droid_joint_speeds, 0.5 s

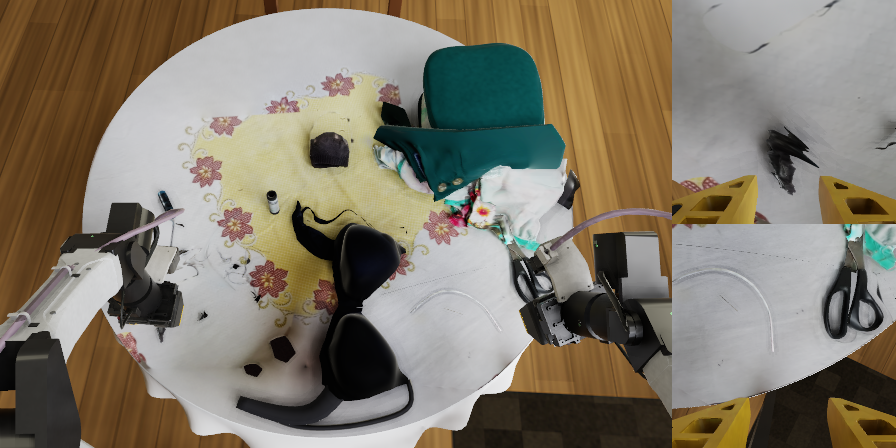R joints 4 74 59 -53 -8 -20, 286 -263 153, 36 18 -92, 43 -90 0, 38. L joints 4 98 59 -52 0 6, 280 330 37, -2 0 -100, -3 -100 0, 30. Camera 32 34 904, 45 1 -90, 5 -100 1

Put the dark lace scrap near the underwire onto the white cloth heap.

[0.00, 0.00, 0.00, 0.00, 0.00, 0.00, 0.59, 0.00, 0.59, 0.83, -0.24, 0.00, 1.10, 0.68]
